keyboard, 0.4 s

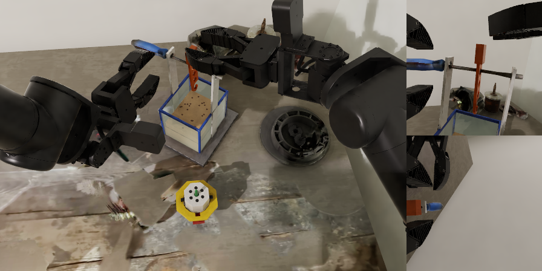R -9 458 466, -83 23 50, 52 4 85, 49. L -113 528 476, 41 18 90, 7 97 -22, 53. Camera 777, 0 86 50, 100 0 0

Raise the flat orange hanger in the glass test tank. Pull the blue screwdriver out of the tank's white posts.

R> a3 f4 w5 q1 l2 x1 L> a1 r2 w4 i1 e2 j2 x1
